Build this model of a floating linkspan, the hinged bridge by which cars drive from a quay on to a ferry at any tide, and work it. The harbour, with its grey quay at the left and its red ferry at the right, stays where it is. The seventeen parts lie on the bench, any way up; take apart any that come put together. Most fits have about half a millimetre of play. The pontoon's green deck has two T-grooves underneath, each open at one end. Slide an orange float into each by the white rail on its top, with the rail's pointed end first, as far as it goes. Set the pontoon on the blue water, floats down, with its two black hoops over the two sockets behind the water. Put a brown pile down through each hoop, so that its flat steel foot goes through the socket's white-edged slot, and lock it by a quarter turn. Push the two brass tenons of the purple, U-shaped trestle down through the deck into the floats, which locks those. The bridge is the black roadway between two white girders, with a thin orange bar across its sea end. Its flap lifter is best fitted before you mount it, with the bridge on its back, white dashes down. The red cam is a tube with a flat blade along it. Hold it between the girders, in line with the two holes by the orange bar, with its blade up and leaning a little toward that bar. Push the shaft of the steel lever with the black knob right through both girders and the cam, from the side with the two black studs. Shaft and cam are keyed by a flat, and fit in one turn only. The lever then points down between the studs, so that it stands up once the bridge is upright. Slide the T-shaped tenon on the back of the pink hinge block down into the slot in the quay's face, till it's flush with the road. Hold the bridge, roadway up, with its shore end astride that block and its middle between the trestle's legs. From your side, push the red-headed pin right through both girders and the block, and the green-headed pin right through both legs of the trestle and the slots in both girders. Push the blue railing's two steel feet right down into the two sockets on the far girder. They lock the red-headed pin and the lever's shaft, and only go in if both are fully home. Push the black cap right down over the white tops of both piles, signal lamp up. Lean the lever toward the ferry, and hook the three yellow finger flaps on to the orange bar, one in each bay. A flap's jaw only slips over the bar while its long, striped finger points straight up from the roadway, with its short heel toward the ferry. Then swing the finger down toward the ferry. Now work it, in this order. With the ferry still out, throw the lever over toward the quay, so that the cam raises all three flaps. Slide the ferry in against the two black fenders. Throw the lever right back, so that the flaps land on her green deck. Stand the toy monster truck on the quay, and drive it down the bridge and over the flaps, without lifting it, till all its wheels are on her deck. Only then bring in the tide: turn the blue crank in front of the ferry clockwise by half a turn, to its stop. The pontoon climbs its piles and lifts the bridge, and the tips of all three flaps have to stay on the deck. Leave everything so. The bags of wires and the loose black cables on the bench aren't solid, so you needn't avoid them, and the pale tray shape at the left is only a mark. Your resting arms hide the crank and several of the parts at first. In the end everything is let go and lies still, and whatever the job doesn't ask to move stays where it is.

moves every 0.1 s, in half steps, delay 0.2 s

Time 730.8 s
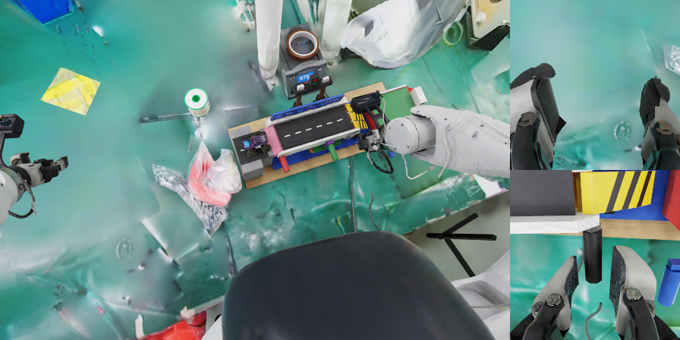C577 R578741323482596520595511531025e628623269 L388693300497587550600500506066e390614194

R498500501500500500490
R499500502500500500492
R500500500500500500493
R500500500500500500495
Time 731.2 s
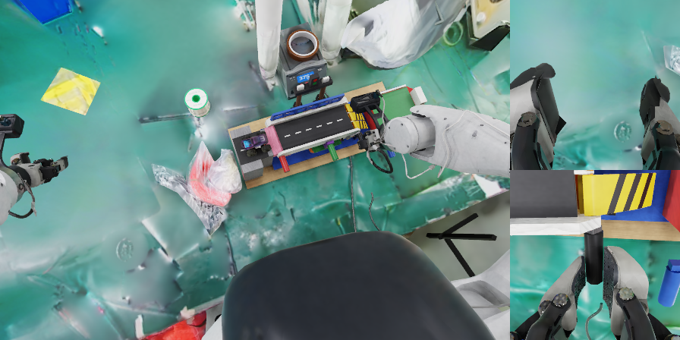C577 R578741323482596520595511531015e627623269 L388693300497587550600500506066e390614194

R500500500500500500495
R501500498500500500505
R501500496
R502500494
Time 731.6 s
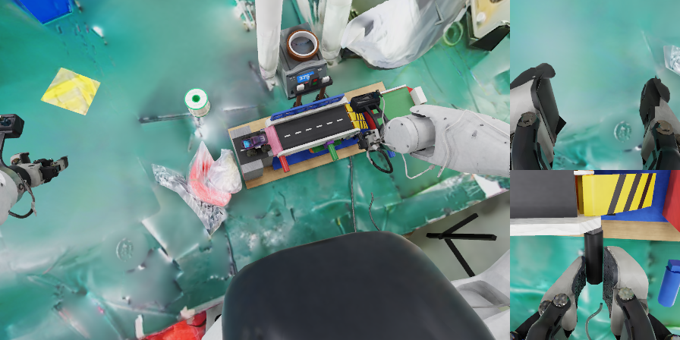C577 R578741323482596520595511531014e627623269 L388693300497587550600500506066e390614194

R502500492
R502500492
R502502494
R501502496
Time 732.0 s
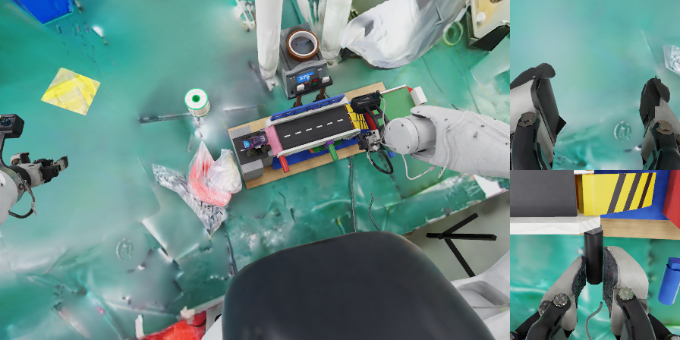C577 R578740323482596520595511531014e628623269 L388693300497587550600500506066e390614194

R501502496
R501502496
R501502496
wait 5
R501500498500500500514
hold
hold
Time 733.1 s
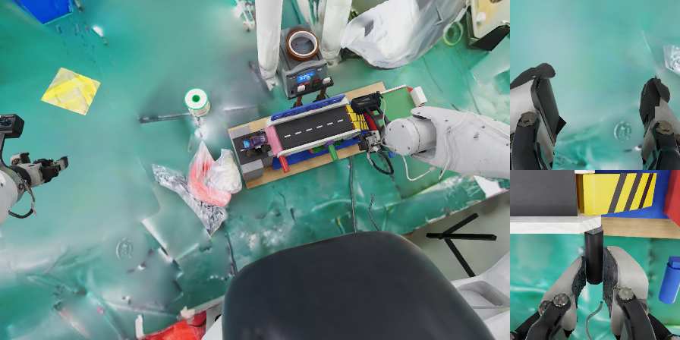C577 R578741322482596520594511531017e628623268 L388693300497587550600500506066e390614194

R499498504502500501492
R499498504502500501490
R499498504500500500493
hold
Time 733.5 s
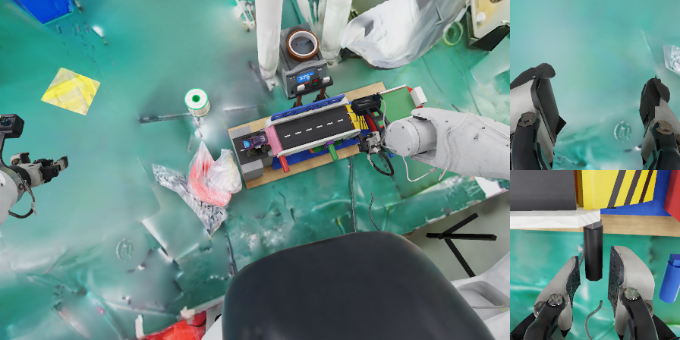C577 R579741322482596520595511531019e628623268 L388693300497587550600500506066e390614194

hold
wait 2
R492492500
R484486500
R476484496
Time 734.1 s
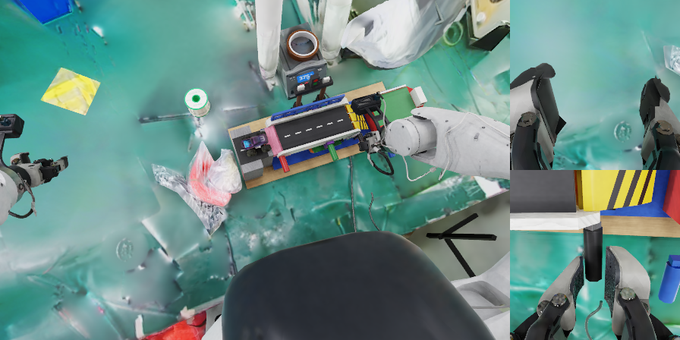C577 R578740322482596520595511530018e628623269 L388693300497587550600500506066e390614194

R473486493
R470490490
R468494489
R472502490
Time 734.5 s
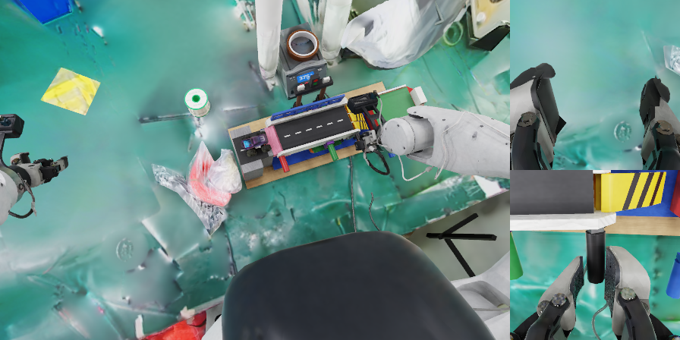C577 R574738321482596520595511530018e627622269 L388693300497587550600500506066e390614194

R476506489
R482506489
R486506492
R488508492
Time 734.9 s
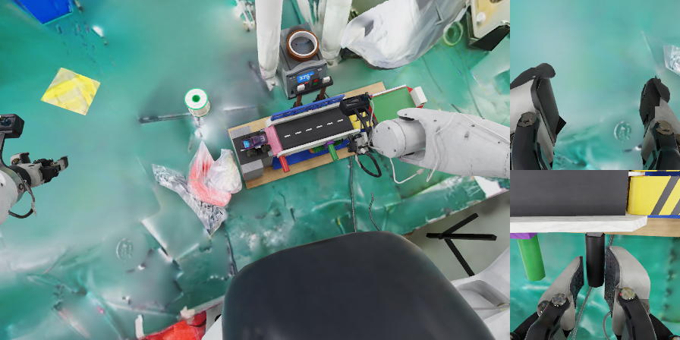C577 R570738320482596520595511530018e625622271 L388693300497587550600500506066e390614194

R486508492
R491506494
R491506494e501510502
R489508495
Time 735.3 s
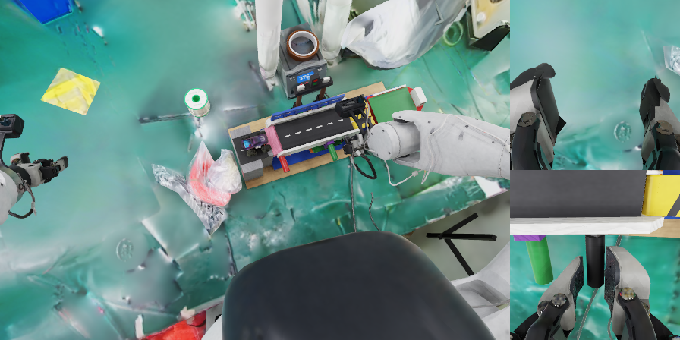C577 R567739319482596520595511530018e624623272 L388693300497587550600500506066e390614194

R491506494
R497504495
hold
hold
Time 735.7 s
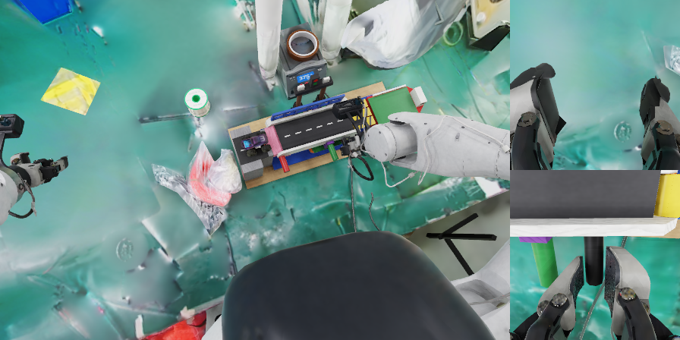C577 R566740319482596520595511531018e624624273 L388693300497587550600500506066e390614194

hold
R499502498500500500511
R501500498500500500511
R500500500500500500507
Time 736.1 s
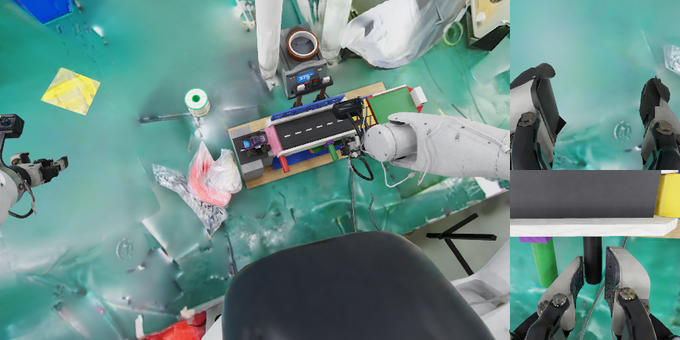C577 R566740319482596520595511530019e624624273 L388693300497587550600500506066e390614194

hold
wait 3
R504478495
R507458489
R518438511504500501500
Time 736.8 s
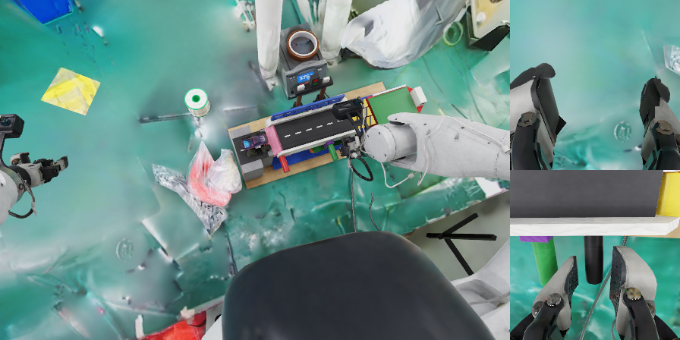C577 R566739318482596520595511531028e625623271 L388693300497587550600500506066e390614194

R528430535506500502500
R532446557512502501500
R535468568514502502500e520508481
R538480566514502502500e516516488
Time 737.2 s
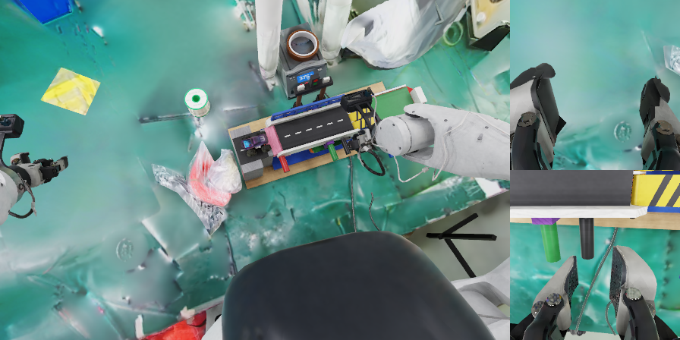C577 R570727323482595524594510531028e629620266 L388693300497587550600500506066e390614194

R524488542510502501500
R527490538508502500500
R536486551510502503500
R547484565512504501500
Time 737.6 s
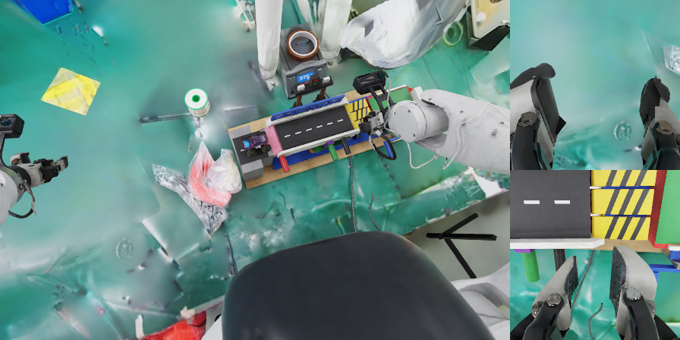C577 R576724333481593530594509532028e632621264 L388693300497587550600500506066e390614194

R533492540508502500500
R536494535510502501500
R549496540514502502500
R563494548516504500500
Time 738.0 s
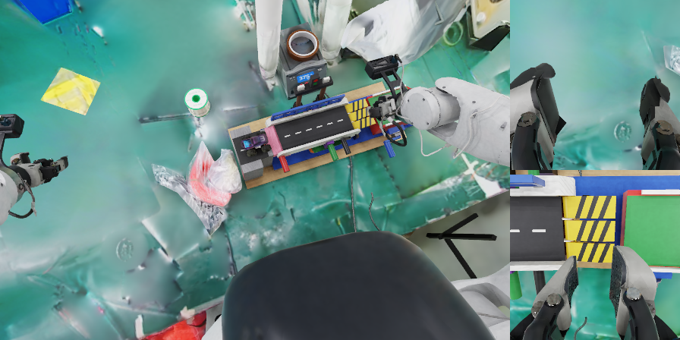C577 R582722342480591537595508531028e632622263 L388693300497587550600500506066e390614194

R542496530510502501500e517522484
R544500520512502501505e523528475
R557504520516502502505
R575508523518504503500
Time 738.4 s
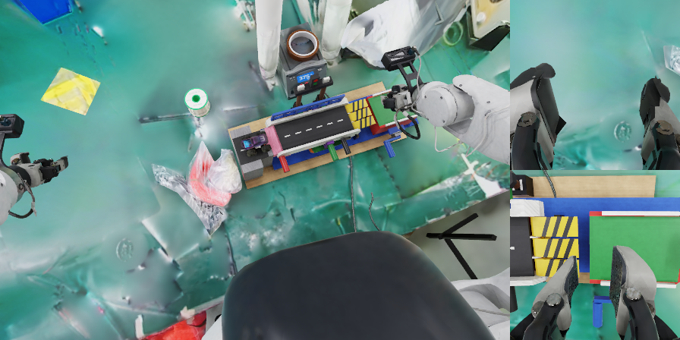C577 R591720349480587546595505531028e636625260 L388693300497587550600500506066e390614194

R550506516510502503500
R549510501508504500500
R559514495514502502500
R569522490514502504500
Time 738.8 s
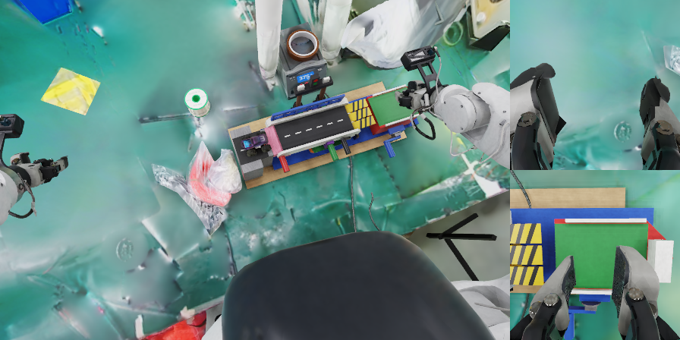C577 R603721353480581555595503531032e641630253 L388693300497587550600500506066e390614194

R550516493508502502500
R539510494506502500500
R534510491508502500500
R535514487508502502500e514534462
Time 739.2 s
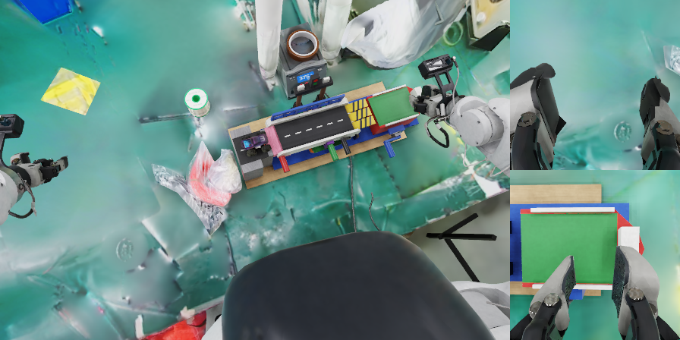C577 R612724352479577560595502531032e644635247 L388693300497587550600500506066e390614194

R526512488
R523508492504502501500
R519506493
R516506494504502501500
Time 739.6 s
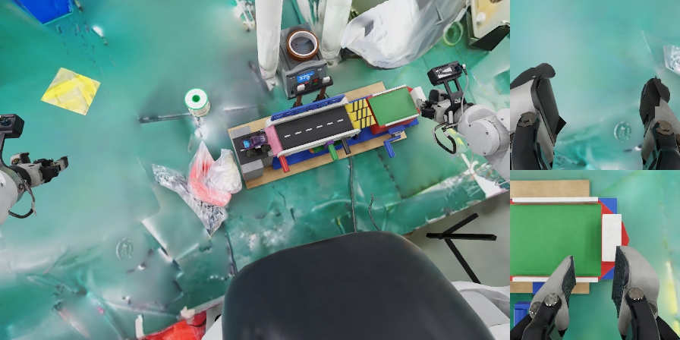C577 R618726350479574564595501530032e646640241 L388693300497587550600500506066e390614194

R516504496
R516504496
R516504496504500501500
R511502499
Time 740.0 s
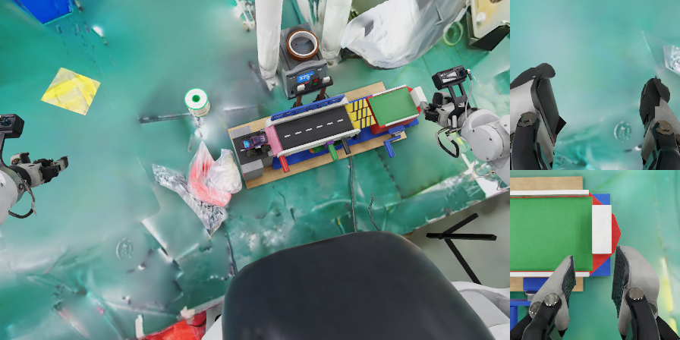C577 R621728348479573565595501530032e647642239 L388693300497587550600500506066e390614194

R507502498
hold
hold
hold
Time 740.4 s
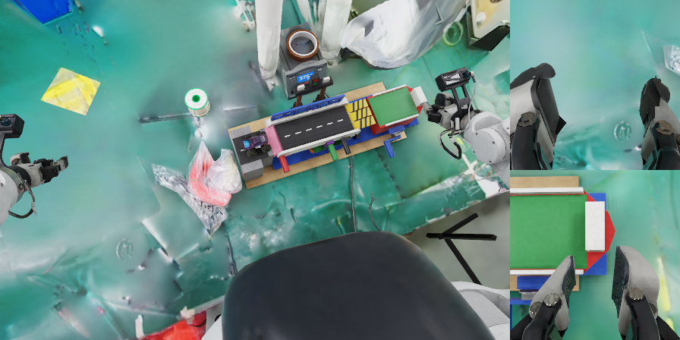C577 R622728348479571567595501530032e646642240 L388693300497587550600500506066e390614194

hold
R495518519
R492534537
R493542533497498495500
R496544522495498495500
R499530510497500497491
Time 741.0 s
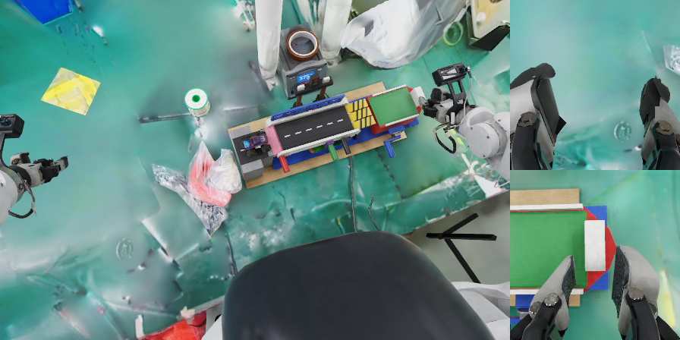C577 R621731355478570568596502529032e643637249 L388693300497587550600500506066e390614194

R501514504499500498491
R492504498501500498492
R483500495
R473500493
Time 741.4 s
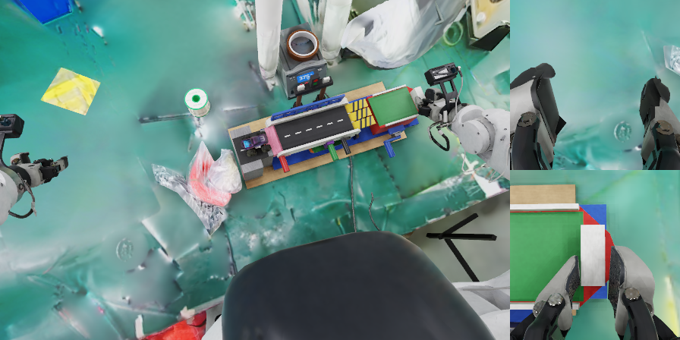C577 R620735355479572567596500529023e640635256 L388693300497587550600500506066e390614194

R469500492
R469500492
R469500492
R479500494
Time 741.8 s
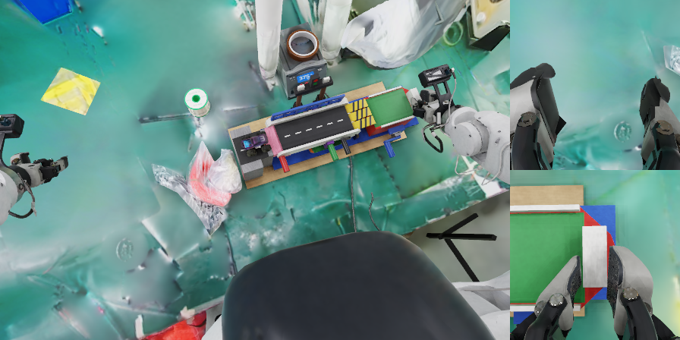C577 R616735354480572567596500529022e640635255 L388693300497587550600500506066e390614194

R481500495e504508493
R481500495e504508493
R479500492
R485500494
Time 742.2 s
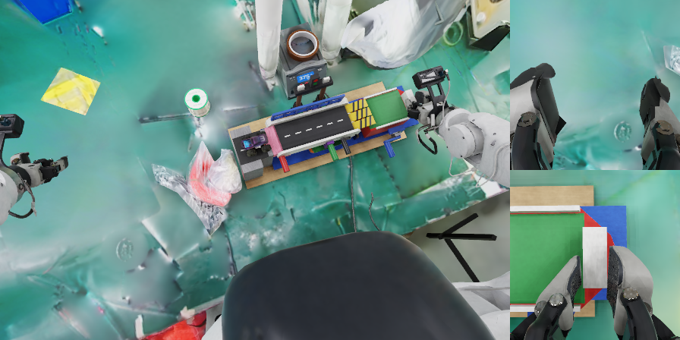C577 R612735353480571567596500529022e640635255 L388693300497587550600500506066e390614194

R487502494
R485502494
R486500496
R486500496
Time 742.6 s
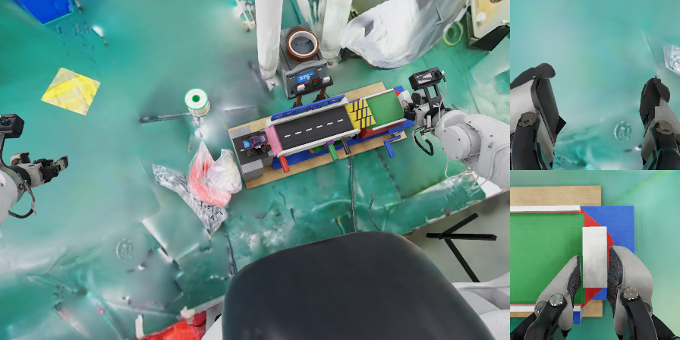C577 R610735353480571567596500529022e640636254 L388693300497587550600500506066e390614194

R486500496
R488500497
R492500498
R496500499
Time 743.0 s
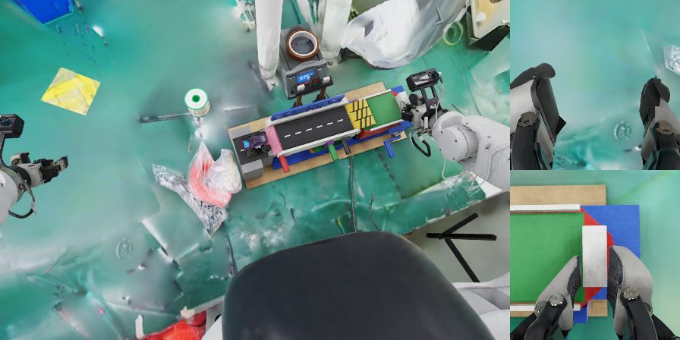C577 R609735352480571567596500529022e640636254 L388693300497587550600500506066e390614194

R496500499
R496500499
R496500499
hold
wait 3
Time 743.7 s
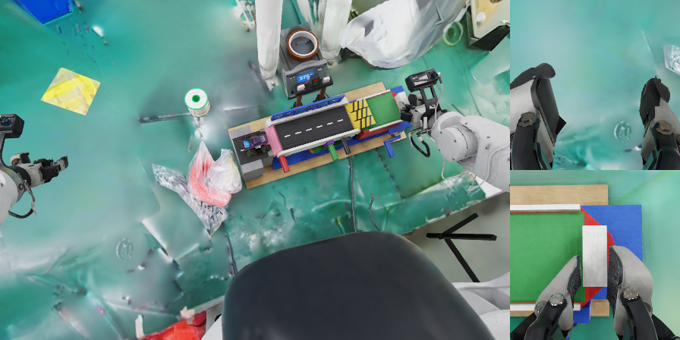C577 R608735352479571567596500529022e640635255 L388693300497587550600500506066e390614194

R498500499500500500512
R500500500500500500512
R502500501500500500508
hold
hold
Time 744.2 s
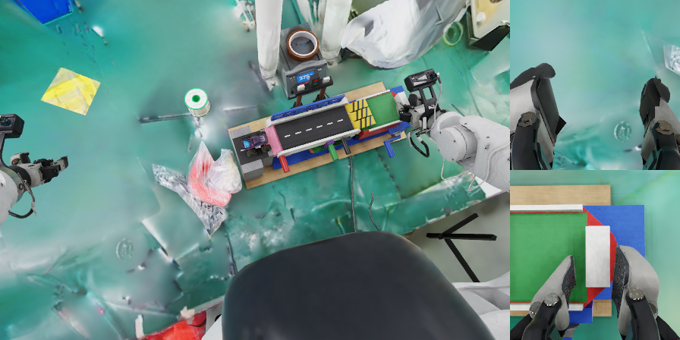C577 R607735352479571567595500530033e641635254 L388693300497587550600500506066e390614194

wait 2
R506486485
R510470472
R496456470503502505500
R481446478507502506500
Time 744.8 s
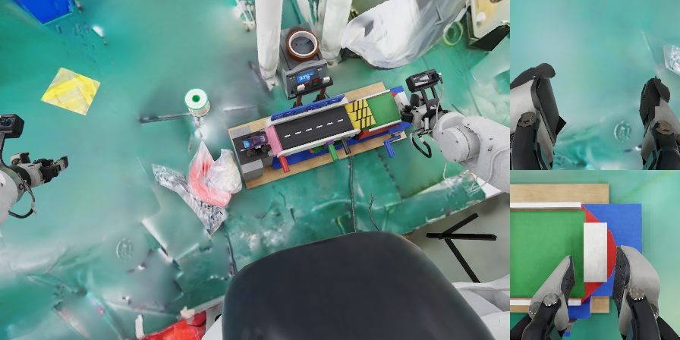C577 R609733349480572566595499530034e643637250 L388693300497587550600500506066e390614194

R453462497514500510500
R432480514520500512500
R422500512516498509500
R451510499507498504500
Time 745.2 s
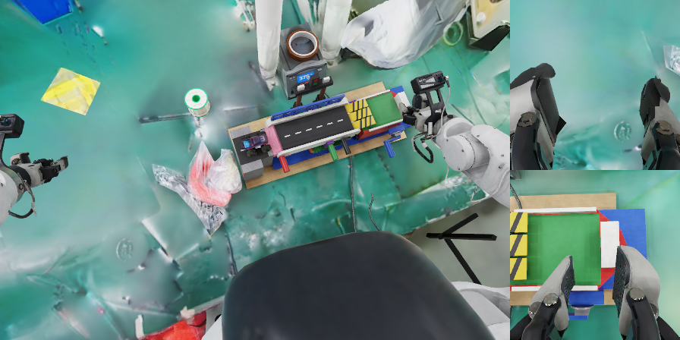C577 R604725348477565572596502528034e646641241 L388693300497587550600500506066e390614194

R455510482507498504500
R443504474516500509500
R426506467518498511500
R438508454514498510495e496518507
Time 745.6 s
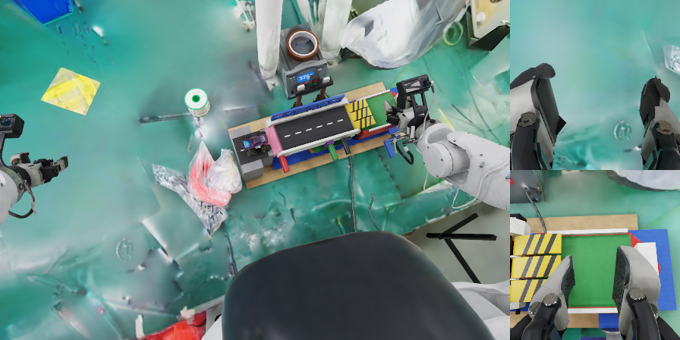C577 R591724348474554580596504529034e643637249 L388693300497587550600500506066e390614194

R446508440512498509495e502522494
R452508433514500510500
R468508456507500506500
R473508453505498505500
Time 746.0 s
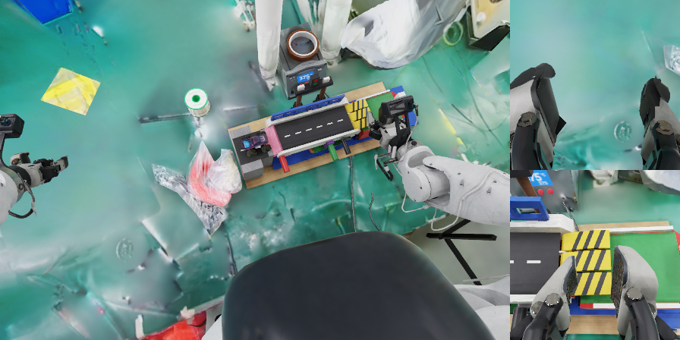C577 R580724339470542586595507529029e642640251 L388693300497587550600500506066e390614194

R472500443511500507500
R464506426509500506500
R478512451
R481512449503498503500
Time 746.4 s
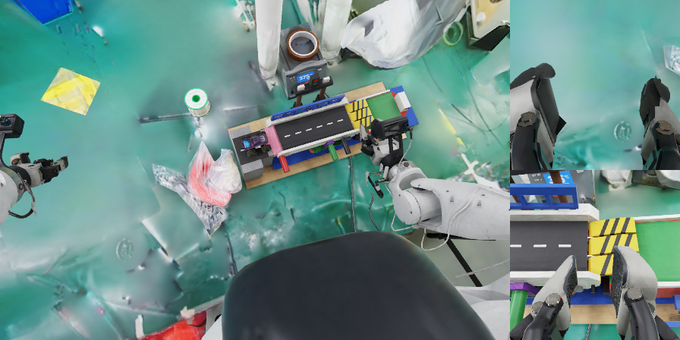C577 R575724329469534589595509530029e642642252 L388693300497587550600500506066e390614194

R481506441509500505500
R476514429505500505500
R481514447501498504500e496522501
R488522468e492524506
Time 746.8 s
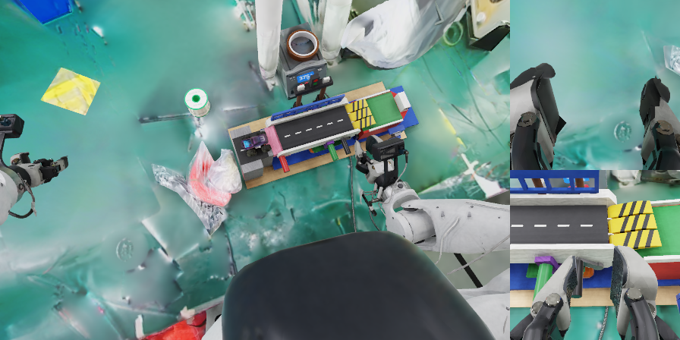C577 R572725318468529590595510530029e640645254 L388693300497587550600500506066e390614194

R497530482502500501500
R495532486
R495526486
R497520489
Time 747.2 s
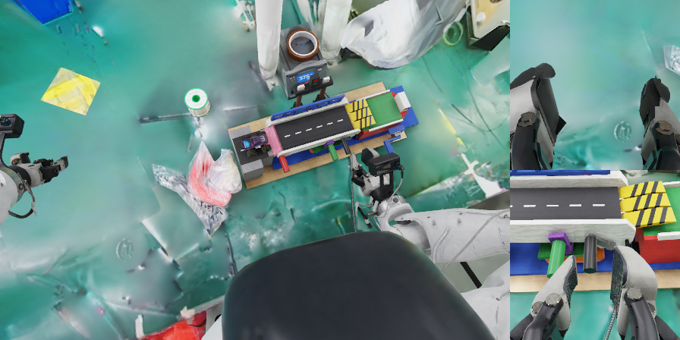C577 R570729314467527591595511531029e638648256 L388693300497587550600500506066e390614194

R498518493
R498516493
R498516493
R498516493501500502500
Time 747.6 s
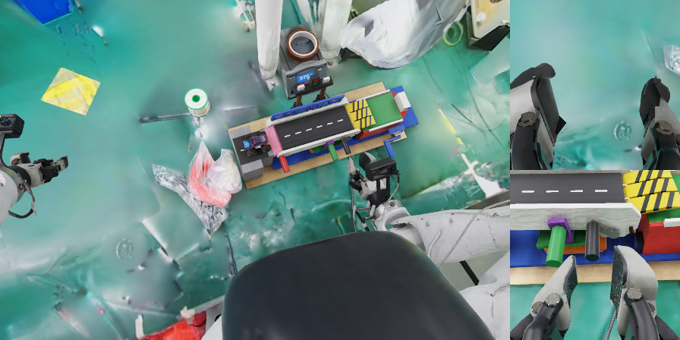C577 R570733312467527590594511531029e636651259 L388693300497587550600500506066e390614194

R497512495e499516496
R499508496e505510491
hold
hold
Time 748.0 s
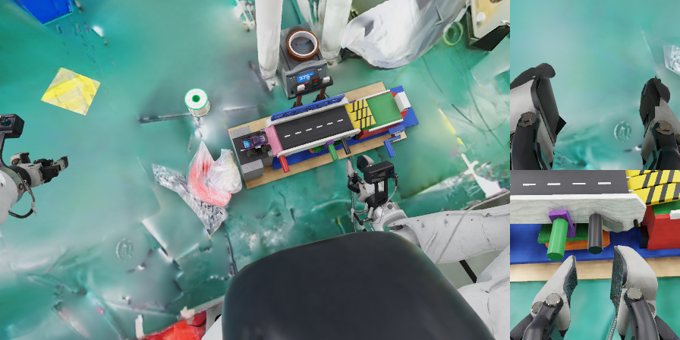C577 R569735311467526591594512531029e635653259 L388693300497587550600500506066e390614194

hold
hold
R492506523
R483514545501500498500
R480512550
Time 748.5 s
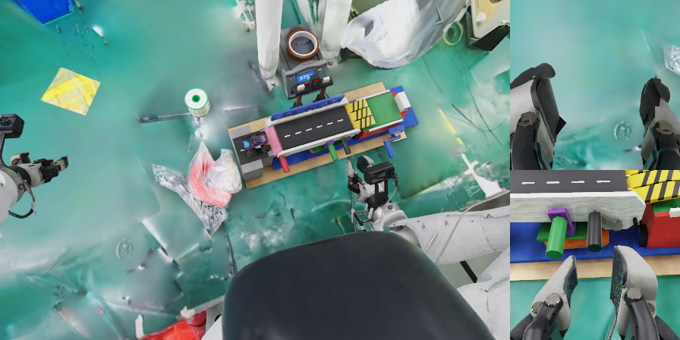C577 R569735312467527591594512531029e635654259 L388693300497587550600500506066e390614194

R482508543
R489504526500500500490
R492500512500500500490
R503494505500500500492
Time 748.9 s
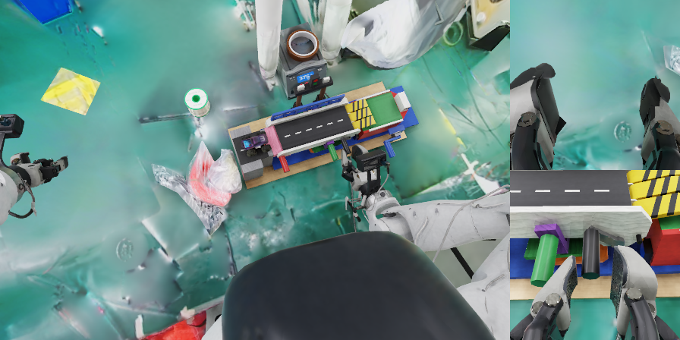C577 R567738320467527591595511531028e632655263 L388693300497587550600500506066e390614194

R511488507
R521486508e521488477
R525488507e523488475
R527492507
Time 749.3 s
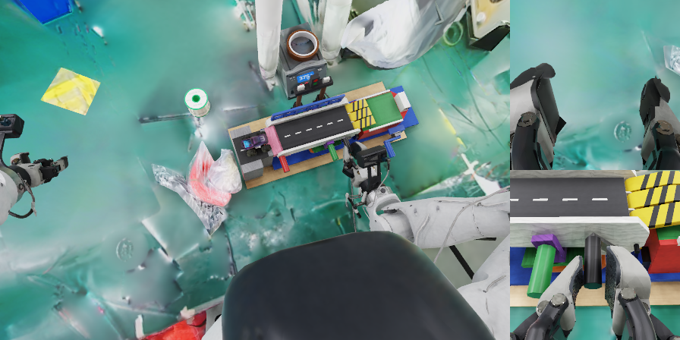C577 R567737322467527591594510531018e632654263 L388693300497587550600500506066e390614194

R525494507
R525502507
R525506507
R517506505
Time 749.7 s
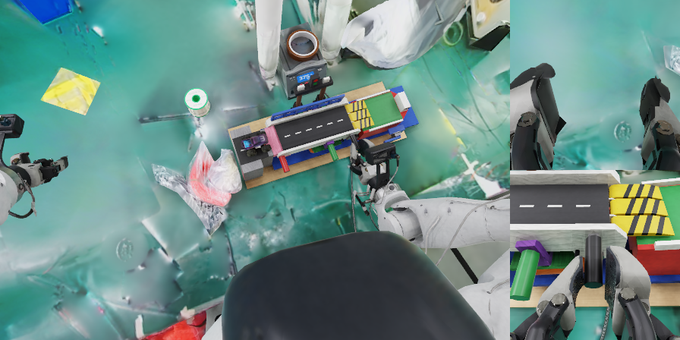C577 R573735324467527591594511531018e636652259 L388693300497587550600500506066e390614194

R512506503
R510508503
R512510503
R508508500
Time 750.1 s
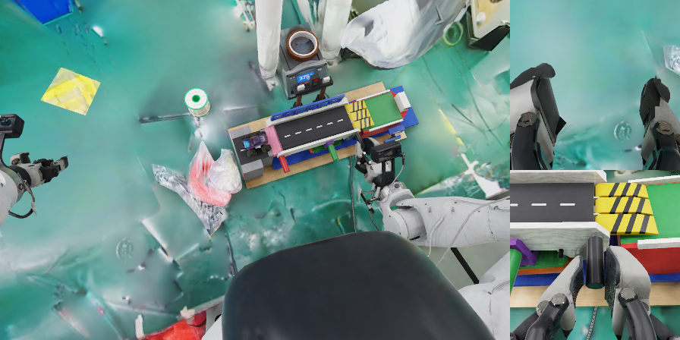C577 R576736325468527591595510531018e636652258 L388693300497587550600500506066e390614194

R506508500
R506510500
R504508499
R501504498
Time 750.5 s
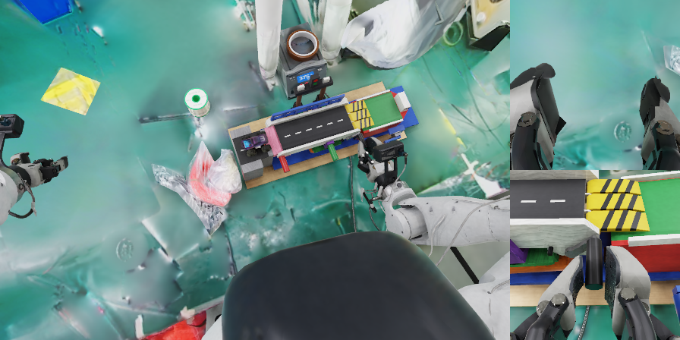C577 R578738325468527591595511531018e636652258 L388693300497587550600500506066e390614194

hold
hold
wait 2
R501502498500500500510
R500502500500500500510
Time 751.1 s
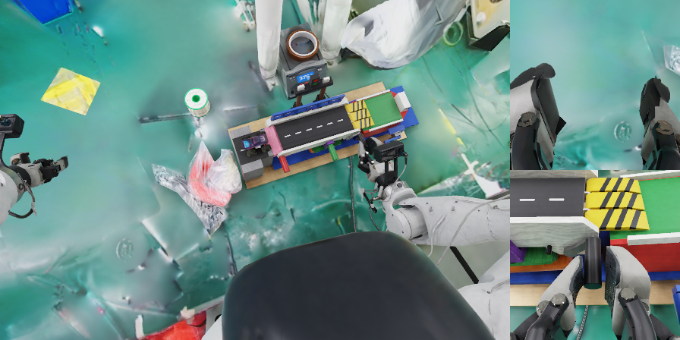C577 R578738325467527591594511531018e636652258 L388693300497587550600500506066e390614194

R500500500500500500507
hold
hold
hold
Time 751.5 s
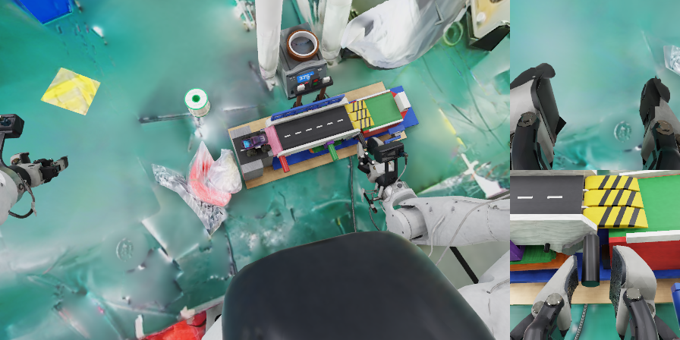C577 R578739325468527591595510531028e636652258 L388693300497587550600500506066e390614194

hold
R506494477
R515486454
R502464449494500498506
R481440455490498497506
R448416479486496498514
